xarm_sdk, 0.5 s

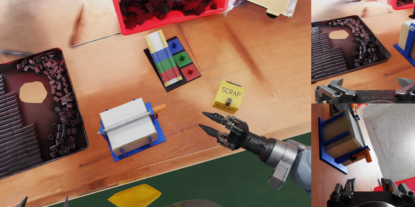R 385 -111 119, 70 69 -17, 39 -18 90, 49. L 300 349 107, 78 -18 -60, -25 -97 -3, 103. Camera 210 80 837, 34 -9 -94, -27 -96 0
right.set_servo_cartesian([384.7, -111.1, 119.3, 100.4, -23.5, 130.2])
right.set_gripper_position(406)
left.set_servo_cartesian([300.2, 348.8, 107.4, -176.9, -53.4, -16.9])
left.set_gripper_position(850)

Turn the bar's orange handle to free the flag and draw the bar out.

right.set_servo_cartesian([422.2, -38.0, 115.1, 90.2, -0.3, 142.6])
right.set_gripper_position(294)
